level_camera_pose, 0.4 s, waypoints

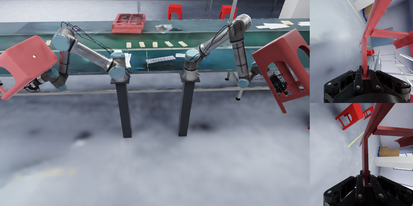R 968 928 1220, 65 55 -53, 39 -83 -39, 18. L -1053 961 1360, -91 41 2, -40 -90 14, 18. Camera 1745, 0 64 77, 100 0 0
R742732555565555447539417461018 L237740590409541502460410514018

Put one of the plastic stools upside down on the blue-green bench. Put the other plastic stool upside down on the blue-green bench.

R765701566565534432521406474000 L219709614407508536493400505000
